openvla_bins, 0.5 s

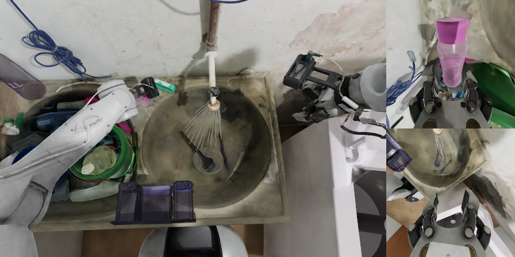R 269 -53 560, -30 9 95, 57 -78 25, 60. L -243 -91 839, -18 -9 98, 39 91 16, 47. Camera 854, 0 -30 -96

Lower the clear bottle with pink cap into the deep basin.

128 128 128 128 128 128 127 174 154 128 117 132 126 9
